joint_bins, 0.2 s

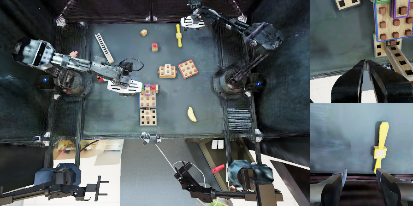R joints -49 3 23 -10 50 44, 315 -228 97, 27 5 -96, -6 100 3, 52. L joints -13 0 7 -5 79 -98, -110 116 198, -9 -5 -99, -10 -99 6, 0. Camera -310 -5 1035, 19 -1 -98, -1 -100 1

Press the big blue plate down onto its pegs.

127 128 128 131 129 125 210 128 148 112 128 127 122 0
